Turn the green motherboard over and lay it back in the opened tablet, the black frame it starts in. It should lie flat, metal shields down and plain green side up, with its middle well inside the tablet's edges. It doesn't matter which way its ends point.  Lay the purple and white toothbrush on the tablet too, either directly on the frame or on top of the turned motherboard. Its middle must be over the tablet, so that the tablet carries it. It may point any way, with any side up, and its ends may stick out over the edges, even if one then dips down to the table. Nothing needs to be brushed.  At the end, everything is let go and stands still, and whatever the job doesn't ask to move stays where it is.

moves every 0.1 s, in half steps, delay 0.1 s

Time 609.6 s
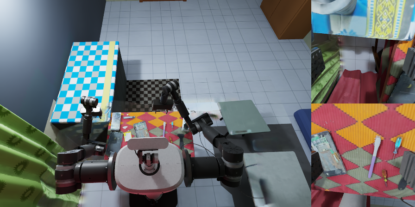C560 R508807406494600496600507504080e568785366 L377828404498600502600502509080e381810337

R439472474507500489500e461454515
R469484486505500493500e479472509
R492494496e494488505
hold
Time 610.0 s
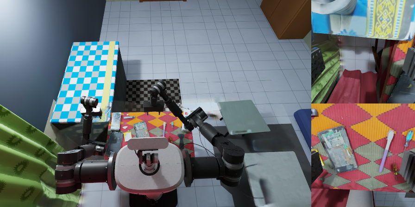C560 R496802401499600500600501504080e560777369 L377828404498600502600502509080e381810337

R504502502
R505502503
R505502503
hold
hold
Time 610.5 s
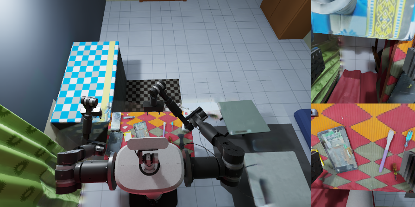C560 R496802401499600500600501504080e560777369 L377828404498600502600502509080e381810337

hold
R489508499500496500500e497498500
R462534494498488501500e489494499
R432568487497480500500e481492495
R414598478496474498500e472486494
R412620472496474498500e468484492
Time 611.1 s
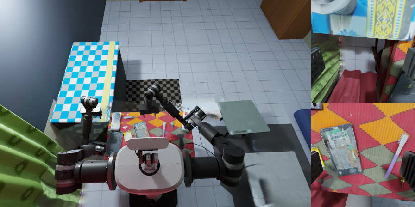C560 R485813400498600499599502515080e558776369 L377828404498600502600502509080e381810337

R426628477499476498500e468484492
R445626485500480497500e471484492
R464612496503486498500e472484494
R481586502505490496500e481488495
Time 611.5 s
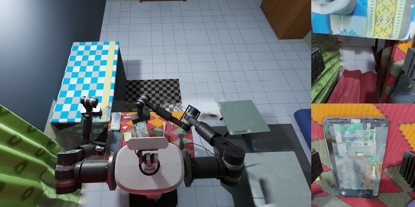C560 R470840396498600498595502531080e551772367 L377828404498600502600502509080e381810337

R495552504503494498500e488492497
R498518501e497498500
hold
hold
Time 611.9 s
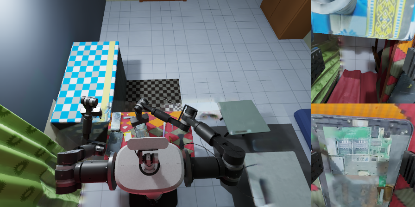C560 R468849396499600500594501535080e549771367 L377828404498600502600502509080e381810337

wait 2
R500504500
R500506500
R500506500
R499506498
R499506498
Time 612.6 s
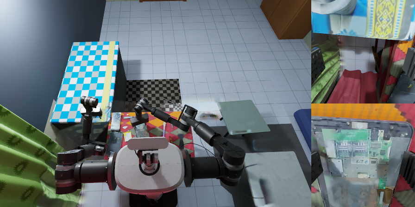C560 R468849396499600500594501535080e549771367 L377828404498600502600502509080e381810337

R500506500
R500506500
R500504500
R499504498
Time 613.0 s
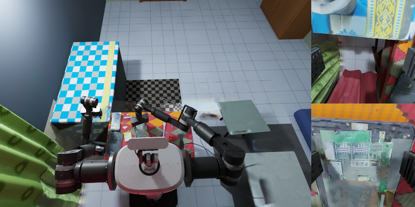C560 R468851397499600500594501535080e549771366 L377828404498600502600502509080e381810337

R499506498
R500506500
R500504500
R500504500
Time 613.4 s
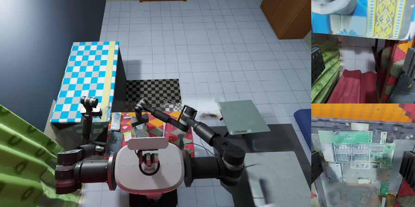C560 R468851397499600500594501535080e548771366 L377828404498600502600502509080e381810337

R500506500
R500506500
hold
hold
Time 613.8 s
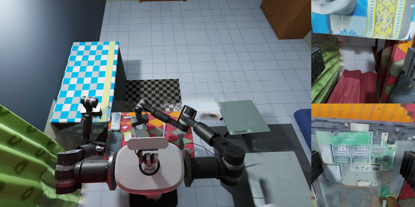C560 R468852397499600500594501535080e548771366 L377828404498600502600502509080e381810337

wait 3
R499500498500498500460
R499500498500498500460
R500502500500500500460
R500502500500500500460
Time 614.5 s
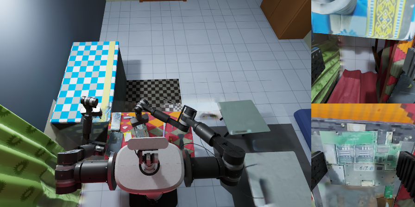C560 R468852397499600500594500535071e548771366 L377828404498600502600502509080e381810337

R500500500500500500460
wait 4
R500488500498500504490 L503496500501506494500
R498476501499502508490 L507492499503514488500
R500474503499502508490 L508490501503514485500
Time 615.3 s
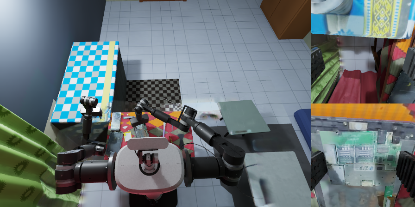C560 R467851396498600500594502535071e549772366 L378828403501600502600499505080e381810337

R502480503499500506490 L506492501501510489500
R501480504497502512490 L508488501503516485500
R500478503496504521490 L512484503506524478500e511496507
R505478506496506524490 L511484501507524477500e512494509
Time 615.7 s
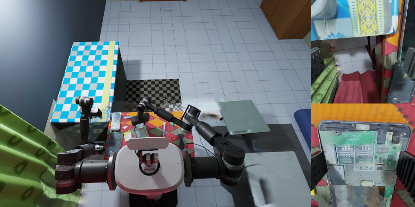C560 R467847396491600498594509534071e554773368 L380826403511599503599489494080e380810337

R505480506494504522490 L517484502506524475500
R505480506496504521490 L514482502507524477500
R504480505497504522490 L512482503509524475500
R505480503494506522490 L513482500509524475500
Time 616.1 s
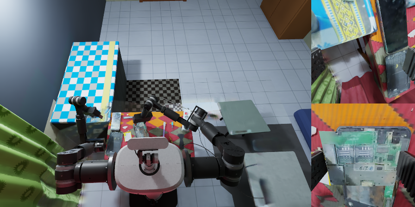C560 R466841397471596495591529530071e567780369 L384822404533594504591470471080e381809338

R505480503494506522490 L513482500510524477500
R504480505497504522490 L512482503512522476500e510494510
R504480505496504521490 L512482503513520475500e513494510
R504480505494504522490 L518480504516520475500
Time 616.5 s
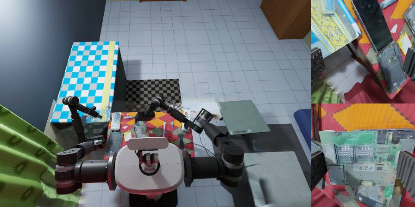C560 R466836398455589493586545525071e576785368 L386818404550586504577458452080e380807340

R504478505494504522490 L516482500514520476500
R505480503494506522490 L514482502516520475500
R502480503497506522490 L514482502519518475500
R504480502496504521490 L513482500517516476500
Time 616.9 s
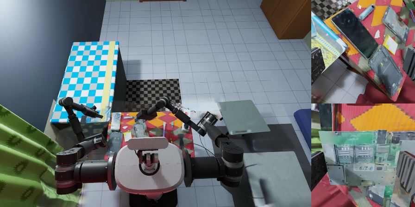C560 R466831399440579492577561520071e584791365 L391814404567574505558452434080e381807340

R504480502494504522490 L513482500519516475500
R502480503494504522490 L514482502520516474500
R502480503494504522490 L514482502520516477500e512496506
R501478504494504522490 L514482502520514477500e515496506
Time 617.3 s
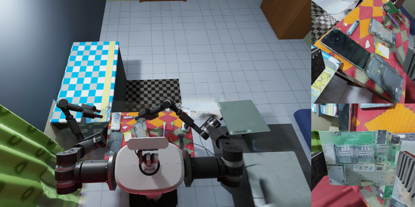C560 R466825399427567491566574515071e589797360 L394810404580560505540454421080e381807340

R502480503496506521490 L517480502523512474500
R502480503496506521490 L516482500523512474500
R503480500494504522490 L514482502522512476500
R501480502496504524490 L514482502524510476500
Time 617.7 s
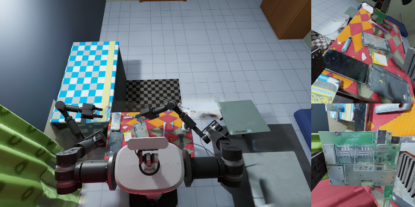C560 R466820400416554492553584511071e592802354 L397806404590543505523463410080e383807340

R501480502496504524490 L516482500524508476500
R501480502494504522490 L516482500524506476500
R501478502494504522490 L516482500526506475500
R501478502494504522490 L516482500524506476500
